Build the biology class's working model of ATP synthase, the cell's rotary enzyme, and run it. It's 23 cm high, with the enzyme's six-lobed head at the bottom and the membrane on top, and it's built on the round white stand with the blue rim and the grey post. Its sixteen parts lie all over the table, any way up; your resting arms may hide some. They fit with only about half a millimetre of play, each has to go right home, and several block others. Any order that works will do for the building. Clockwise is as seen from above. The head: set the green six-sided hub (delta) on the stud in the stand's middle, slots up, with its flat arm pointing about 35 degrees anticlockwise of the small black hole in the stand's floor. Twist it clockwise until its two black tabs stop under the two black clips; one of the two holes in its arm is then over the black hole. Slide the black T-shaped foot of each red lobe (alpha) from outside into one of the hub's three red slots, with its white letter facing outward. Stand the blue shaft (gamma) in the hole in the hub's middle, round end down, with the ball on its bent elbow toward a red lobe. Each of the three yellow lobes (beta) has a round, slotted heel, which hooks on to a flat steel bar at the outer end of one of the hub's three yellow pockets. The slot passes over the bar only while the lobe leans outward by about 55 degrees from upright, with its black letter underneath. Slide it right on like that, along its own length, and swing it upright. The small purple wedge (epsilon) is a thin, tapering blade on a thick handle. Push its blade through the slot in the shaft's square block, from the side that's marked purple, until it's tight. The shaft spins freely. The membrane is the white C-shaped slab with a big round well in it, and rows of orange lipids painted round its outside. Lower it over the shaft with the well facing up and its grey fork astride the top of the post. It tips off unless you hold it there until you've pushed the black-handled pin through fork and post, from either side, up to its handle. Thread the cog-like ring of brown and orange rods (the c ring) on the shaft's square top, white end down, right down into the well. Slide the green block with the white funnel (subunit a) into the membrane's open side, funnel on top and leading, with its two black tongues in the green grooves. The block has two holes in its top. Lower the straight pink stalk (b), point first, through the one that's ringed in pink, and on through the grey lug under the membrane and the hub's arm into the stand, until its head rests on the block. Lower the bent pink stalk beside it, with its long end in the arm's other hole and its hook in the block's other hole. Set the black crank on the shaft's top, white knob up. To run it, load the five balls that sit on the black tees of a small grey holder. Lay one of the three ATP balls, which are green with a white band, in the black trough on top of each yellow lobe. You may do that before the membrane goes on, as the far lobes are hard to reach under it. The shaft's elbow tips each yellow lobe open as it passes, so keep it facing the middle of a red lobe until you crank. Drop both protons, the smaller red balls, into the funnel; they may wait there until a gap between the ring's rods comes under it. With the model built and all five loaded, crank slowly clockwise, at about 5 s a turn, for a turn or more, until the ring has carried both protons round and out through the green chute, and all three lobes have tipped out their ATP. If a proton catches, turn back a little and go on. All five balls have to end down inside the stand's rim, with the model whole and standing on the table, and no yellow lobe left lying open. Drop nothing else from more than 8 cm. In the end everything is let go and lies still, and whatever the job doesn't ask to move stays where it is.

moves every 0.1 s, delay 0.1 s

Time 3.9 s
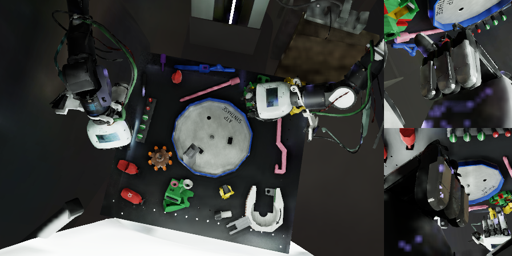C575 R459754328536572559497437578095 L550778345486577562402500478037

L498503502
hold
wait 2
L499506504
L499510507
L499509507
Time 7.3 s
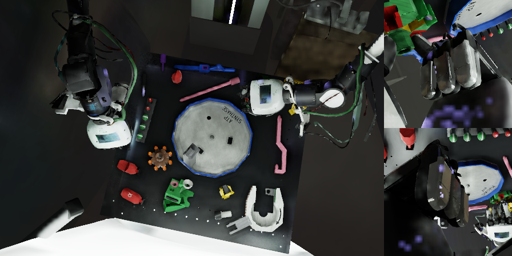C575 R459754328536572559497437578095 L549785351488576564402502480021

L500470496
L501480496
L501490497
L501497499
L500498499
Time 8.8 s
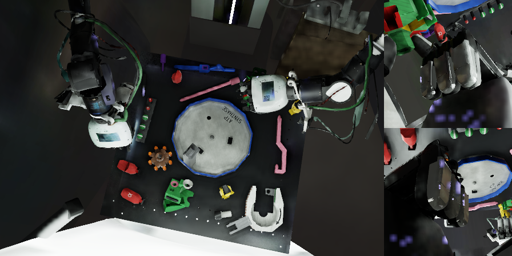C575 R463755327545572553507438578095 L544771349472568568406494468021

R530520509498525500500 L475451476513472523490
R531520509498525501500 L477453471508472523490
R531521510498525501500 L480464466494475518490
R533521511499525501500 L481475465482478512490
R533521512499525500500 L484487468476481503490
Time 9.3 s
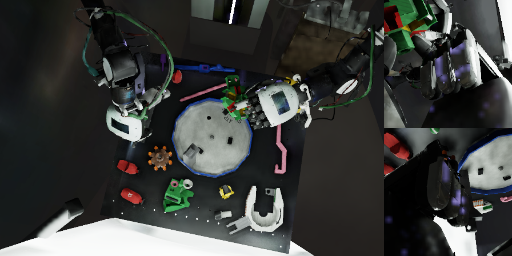C575 R479764329567571520543440567095 L532750333423546545438464430021

R534521512499525501500 L486494470474483498490
R530518512500519501500 L491500471477482492490
R525514511501513501500 L496502468481479489490
R514508506500506501500 L505515470494476486490
R506504504 L510526474504474486490
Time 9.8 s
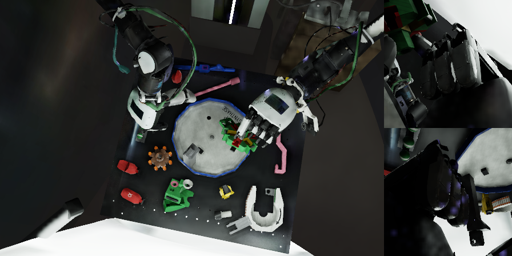C575 R492771332570571492565441547095 L534749310428568485461442429021

R502501502 L500543493519479489490
L487554509530484494490
L466553524532493499490
L451548529530498503490
L445537528522501504490
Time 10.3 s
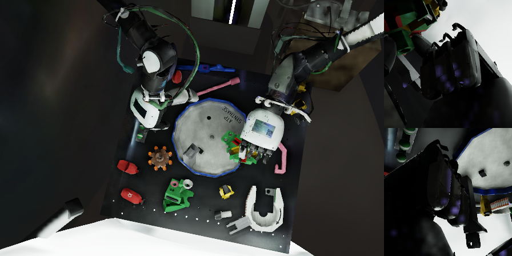C575 R492772333570571492565441547095 L533771311441581496479480404021

L445529525517503504490
L457518519510504503490
L469511513505504502490
L483505507502503500490
L493502502
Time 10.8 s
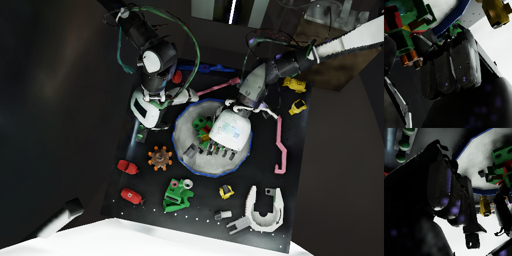C575 R492772333570571492565441548095 L516782320438577515477501403021

L496500500
L498500500
hold
hold
hold
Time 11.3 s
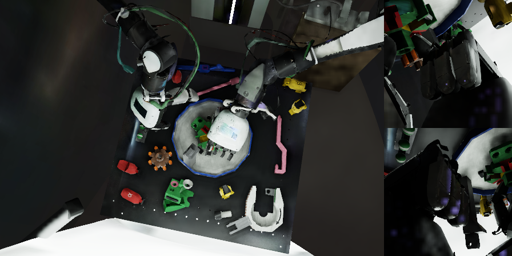C575 R492772333570571492565441548095 L515782320438577515477501403021

L499502502499500501490
L499503503499501502490
L500506503
L502508502
L502508502
L501507502
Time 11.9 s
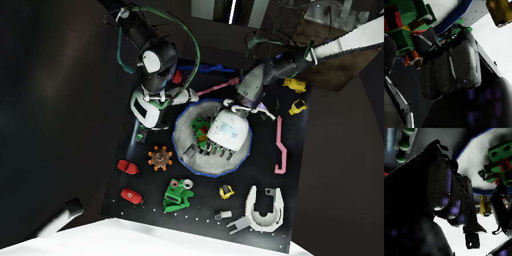C575 R492772333570571492565441547095 L514782320437576515476499403021

L501507501
L501507501
L501507502
L502507502
L500500500500500500490
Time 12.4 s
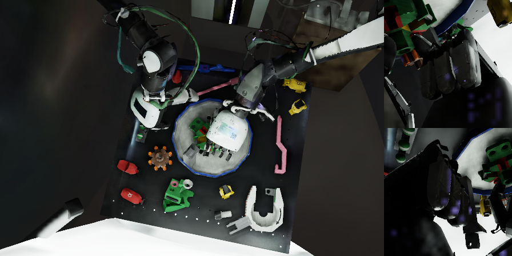C575 R492772333570571492565441547095 L514783320436576514476498403021

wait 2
L501502501
L501500501
L501497501
L504496503501500499490
L506495504502500498490
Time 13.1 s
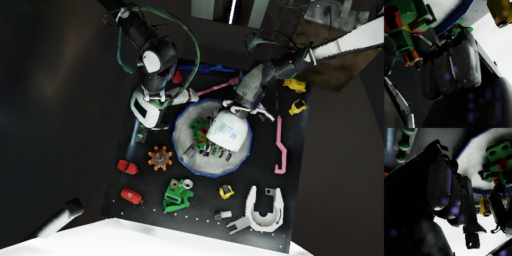C575 R492772333570571492565441547095 L514783320437576515476499403021

L504497503
L502500499
hold
hold
hold
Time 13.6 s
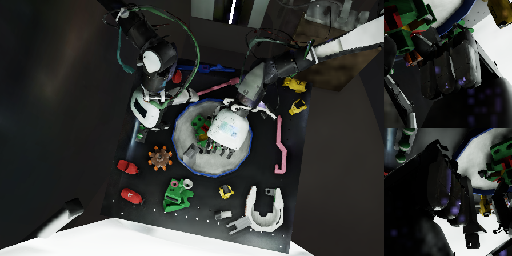C575 R492772333570571492565441547095 L515782321438577516476500403021

hold
L501500500
L502500499
L502503499
L502504499
L502506499
L501506500
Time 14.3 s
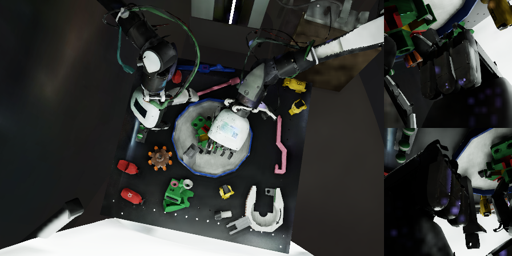C575 R492772333570571492565441547095 L515783321437576516476500403021

L500507500
L501508500
L501506501
L502504500
L502504500
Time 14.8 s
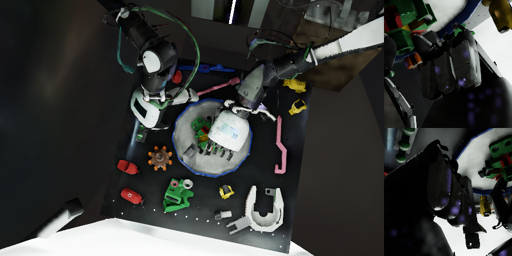C575 R492772333570571492565441547095 L515785321437576516475499403021

L502504501
L500500500500500500490
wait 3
L500500500500505500490
L500500500500510500490
L501501499500513500490
L501501499500513499490
L502501499500513499490
L501500499500514499490
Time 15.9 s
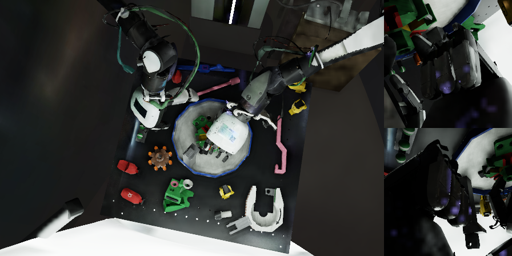C575 R492772333570571492565441547095 L515785320441576527457499409021

L501501499500514499490
L501501499500513500490
L501501499500513499490
L501501500500513499490
L501501499500513499490
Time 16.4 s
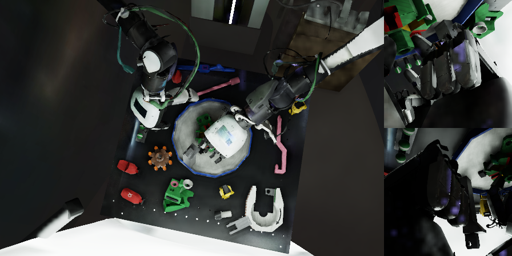C575 R492772333570571492565441547095 L515785320448576540438499421021

L502501499499513498490
L502502498499509498490
L502502499499505498490
L501502499498503497490
hold
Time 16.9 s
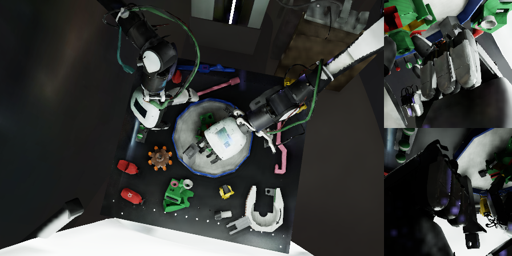C575 R492772333570571492565441547095 L515785320453575546430499429021

hold
hold
hold
L499500501499500500515
L500500500500500500515
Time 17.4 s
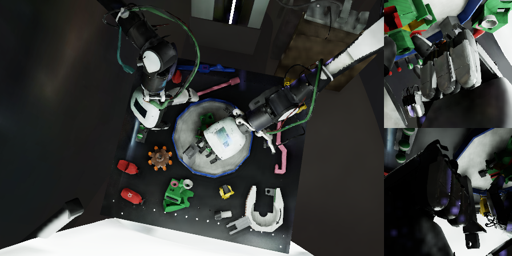C575 R492772333570571492565441547095 L515785320454576545430500429021

L500500501501500500513
L500500500501500500508
L500500499500499501506
L500499499500499501505
hold
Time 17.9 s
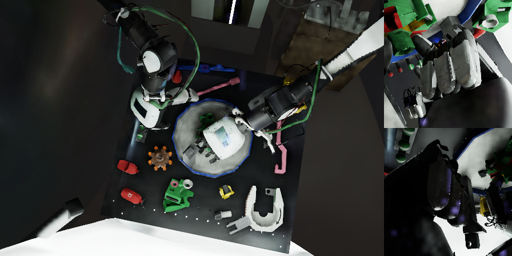C575 R492772333570571492565441547095 L515785320454577545429500429027

hold
hold
hold
R495496491496502500460 L502497498
R489492483491504500460 L504493496
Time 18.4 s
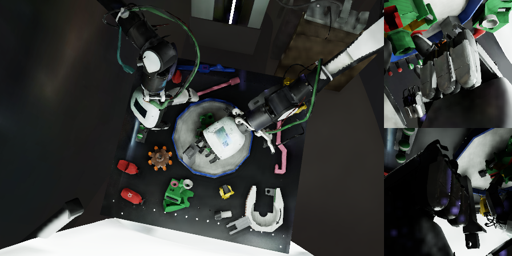C575 R492772332570571492566441548090 L515785320454576546429500429027

R478490469484507501460 L508487491
R470491459480509503474 L513482486
R465491455478508504485 L523477472494495498500
R463491455477507505495 L532473460490492497500
R461489454475505505500 L550478457493486491500
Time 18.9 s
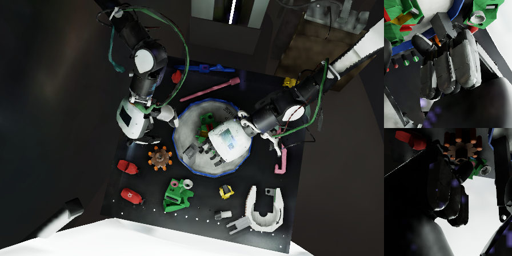C575 R482767315565566462573459555044 L519779316454578543430499428028

R460487455475503506500 L565486458495482484500
R460486456473497508500 L565482463495484487500
R460486457471493510500 L556472470494488493500
R466498470477485511500 L555470480497492495500
R472511482484479513500 L561474489500493493500
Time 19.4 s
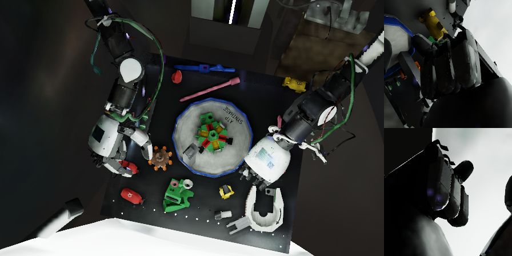C575 R466759293562545436573496568044 L545770299463590525446501416028

R477532500496476514500 L565476502504495494500
R476549512505476516500 L568475509505499494500
R476557520512482513500 L558472520504505500500
R475558523516486513500 L549470527502511504500
R482545518513492509500 L535465529496516511500
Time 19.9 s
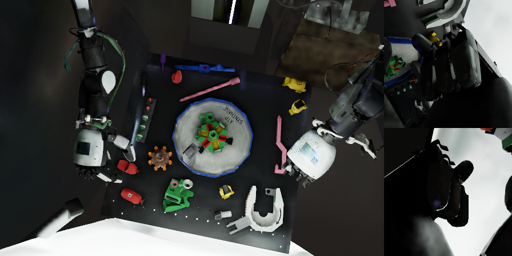C575 R455777296573558463542505591044 L573757303474592530439509421028

R487535512509496508500 L526462529491519516500
R494519505504498503500 L517466523490514516500
R499508501 L513472516490510514500
R500502500 L507484508494505508500
L504494504499501504500
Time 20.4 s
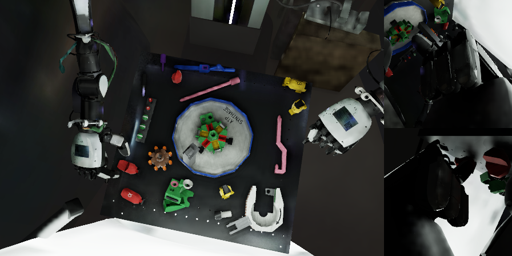C575 R452786300571565471538500592044 L579744312463590524423485438028

L502499500
hold
hold
hold
R504504497
R508507496
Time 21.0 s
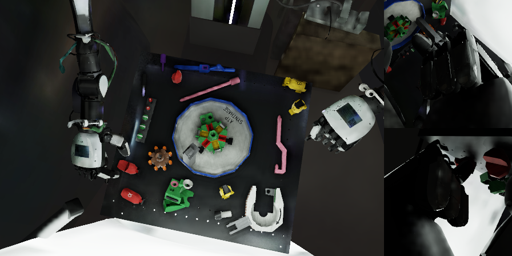C575 R452786299570565471538500592044 L580743312461589523423483439028

R509507496
R510507497500500498500
R508506497
R507506496
R506505497
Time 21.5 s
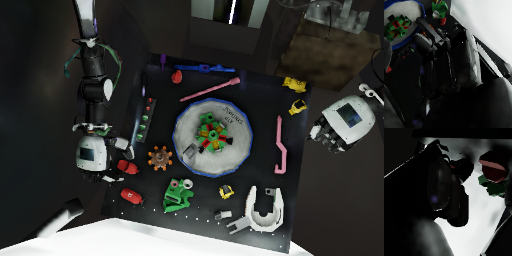C575 R455789298571564470538500592044 L580743312461589523423483439028

R506505498500500499500
R506505498
R505504498
R504503498
R503502499500500499486
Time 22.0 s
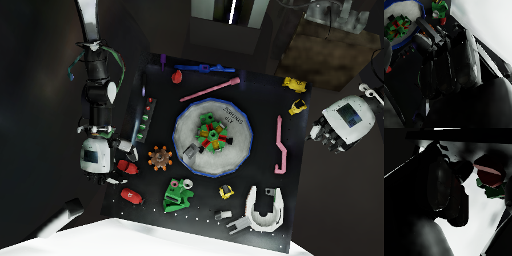C575 R457790297571564471538500592044 L580743312461589523423483439028

R501501499500500499486
R500501500500500500489
hold
hold
hold
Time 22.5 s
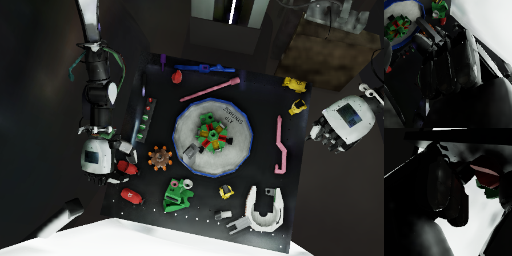C575 R458791296572563470538500592031 L580743312461589523423483439028

hold
R500500500500500500471
R500500500500500500471
R500500500500500500477
R500500500500500500477
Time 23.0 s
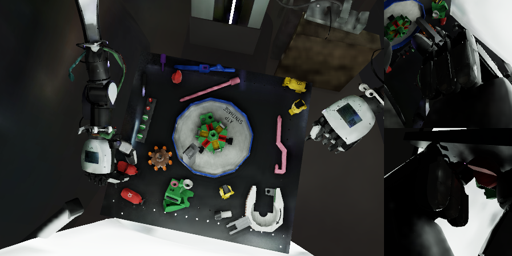C575 R458791297572563471538500592026 L580743312461589523423483439028

R500500500500500500477
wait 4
R500490500
R500480500
R500473500
R498468499
R496478499
R496488499
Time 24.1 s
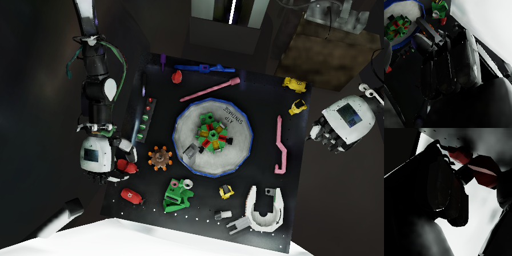C575 R459783296571564471538500593026 L580743312461589523423483439028

R497497500
hold
hold
hold
R495490505499500501490 L505505492503493497540
R491480509498500502490 L511510483506486495540
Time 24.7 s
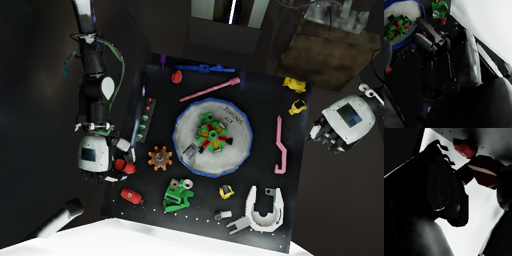C575 R458781297571564471538500593026 L580744312462589525425485436036

R500470521496496504490 L516513463504475493540
R510464529495492505490 L518515449503467493540
R530469534495489504490 L511509438497468495534
R543476533496487503490 L501503434491473497524
R551479535497486502490 L479499439487484501515
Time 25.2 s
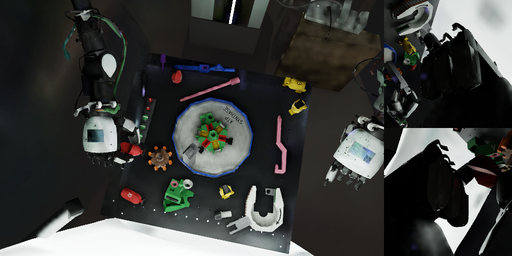C575 R467769309569568477524508597026 L589749289458590507467492406083

R553479536497485502490 L464499445485494502510
R555485536497485502490 L445502460486504506507
R554491534497485502490 L432504471486512508505
R555500531498484505490 L429513489492518509505
R556504528497482508490 L429522503496523505500
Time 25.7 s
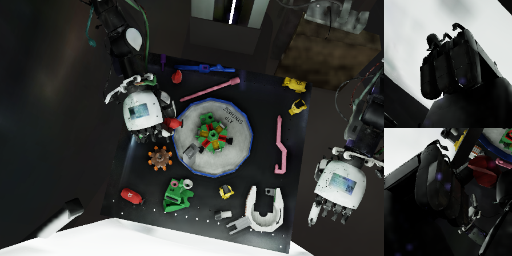C575 R490764324569572491500513599026 L570748272447584489469469410089

R549508514492481516490 L437531516501523503500
R541512503487480525490 L442535524505522503500
R532509493484482528490 L451539532508522501500
R527505489483484527490 L457541536510521500500
R523501485483486526490 L465541540511520499500
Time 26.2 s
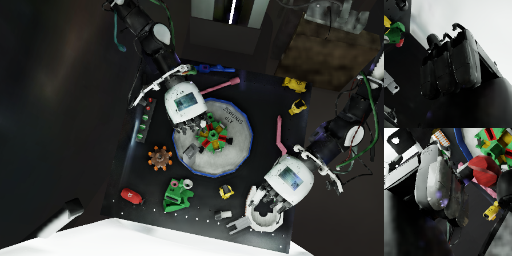C575 R505769326536593491463523590026 L544762282442580515441472424089

R520500484483488526490 L470540541512518499500
R519496482482488527490 L479533535510514499500
R519493482481488528490 L486527528509511498500
R517493480481490528490 L493515516505506499500
R514496478482492529490 L497506505
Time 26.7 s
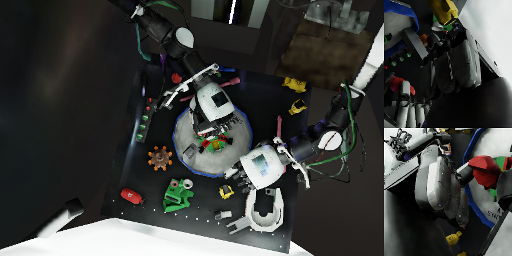C575 R509767317490592462433522571026 L534777298451576542424485437089

R505514481490497523490
R499532486497502517490
R494540492502504512490
R494539496504505508490
R497528499503503505490
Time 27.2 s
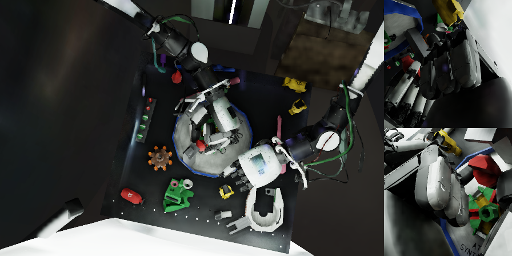C575 R508775310461578452427506568026 L533777299451576542423485438089

R500518500502502503490
R502508500
R501502498
hold
hold
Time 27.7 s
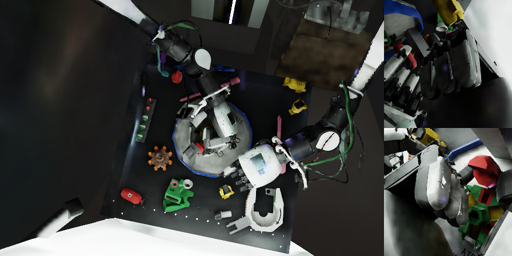C575 R507782310457578455429501570026 L533777299451576542423485438089

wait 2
R501502500498498501490
R503505501497496501490
R503504503498496501490
R503504505
R504501505
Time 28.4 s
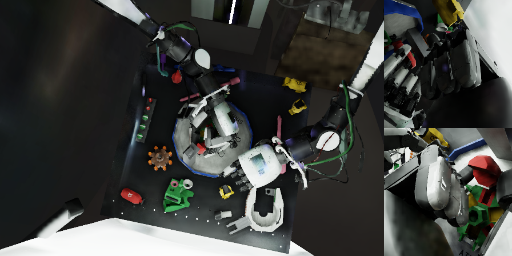C575 R508783310458577452427502568026 L533777299451576542423485438089

R505500506
R506500506
R507500506
R507500506
R507500507
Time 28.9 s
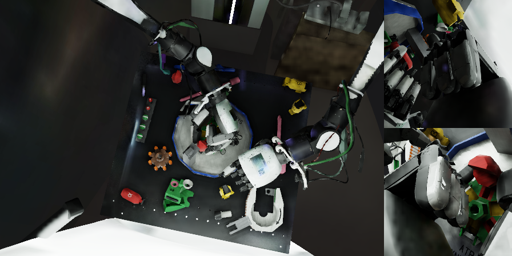C575 R509783312457576451427502568026 L533777299451576542423485438089

R508501507
R510501508
R509501507
R500500500500500500490
R500500500
